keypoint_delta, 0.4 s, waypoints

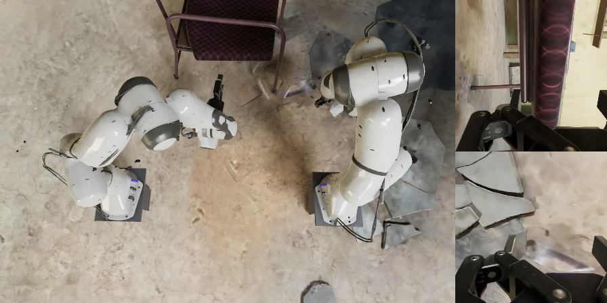R 493 1243 633, 28 93 25, -78 37 -50, 88. L -41 1146 685, 18 -3 98, 0 -100 -3, 89. Camera 1222, -1 96 28, 100 1 0

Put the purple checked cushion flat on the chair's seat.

R500500500503498503497502498 L499498501499503499498494501
